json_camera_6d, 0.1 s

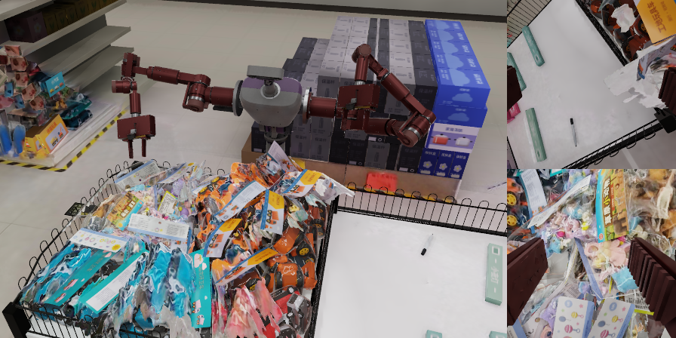R -492 -61 1892, 7 99 -10, -94 10 32, 54. L 387 -162 1715, -13 99 -1, -63 -8 77, 92. Camera 1377, 0 -83 -56
{"right": {"position": [-0.492, -0.061, 1.892], "rotation": [-0.328, -0.073, -0.942, -0.942, 0.100, 0.320], "gripper": 0.054}, "left": {"position": [0.387, -0.162, 1.715], "rotation": [-0.764, -0.110, -0.636, -0.631, -0.076, 0.772], "gripper": 0.092}}

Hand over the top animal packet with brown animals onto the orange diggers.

{"right": {"position": [-0.503, -0.016, 1.882], "rotation": [-0.418, -0.044, -0.908, -0.902, 0.141, 0.408], "gripper": 0.048}, "left": {"position": [0.389, -0.162, 1.713], "rotation": [-0.764, -0.110, -0.635, -0.631, -0.074, 0.772], "gripper": 0.092}}
